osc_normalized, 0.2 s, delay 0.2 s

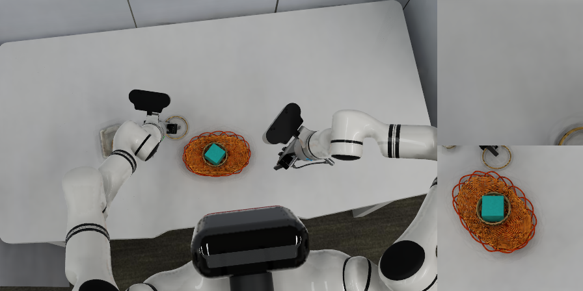R 310 -146 163, 20 20 -96, 72 -69 1, 8. L 467 148 13, 41 -10 -91, -23 -97 0, 17. Camera 17 49 1366, 27 -3 -96, -12 -99 0

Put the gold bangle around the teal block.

[0.000, 0.000, 0.000, 0.000, 0.000, 0.000, 0.76, 0.000, -0.001, 0.004, 0.000, 0.000, 0.000, 0.75]
